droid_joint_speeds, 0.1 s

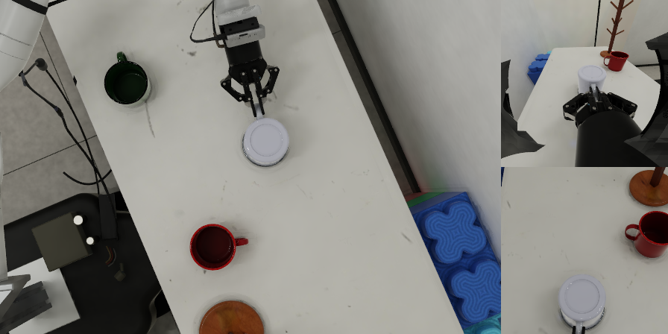R joints 27 35 138 -60 -177 78 85, 577 147 82, 15 -91 -38, -99 -16 1, 14. Camera 545 -37 1493, 0 4 -100, 100 -10 0

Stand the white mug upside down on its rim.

[0.01, -0.01, 0.00, -0.02, 0.00, -0.01, 0.00, 1.00]
